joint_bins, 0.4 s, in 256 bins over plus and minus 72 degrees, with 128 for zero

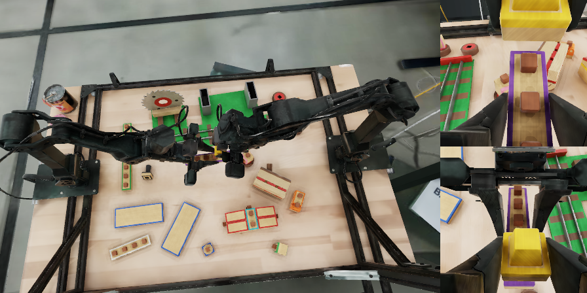R joints 4 96 83 -42 9 7, -6 -25 199, 10 57 -81, 99 -10 5, 31. L joints 3 100 42 36 6 6, -3 -8 134, -8 -93 -35, -99 10 -5, 31. Camera -261 -15 890, 36 -2 -93, -9 -100 -2

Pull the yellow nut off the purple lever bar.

128 129 131 127 128 128 0 128 129 128 128 128 128 1
